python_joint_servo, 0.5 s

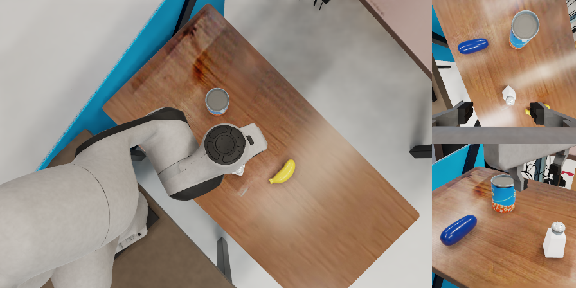R joints -32 -16 20 -169 2 153 -43, 318 -86 168, -2 -7 -100, 96 -28 0, 78. Camera 295 -78 1015, 3 4 -100, 74 -68 0
arm.servo_j([-0.553, -0.274, 0.354, -2.944, 0.043, 2.679, -0.755])
arm.gripper.move(0.078)

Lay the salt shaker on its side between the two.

arm.servo_j([-0.407, -0.056, 0.003, -2.773, 0.487, 2.546, -1.619])
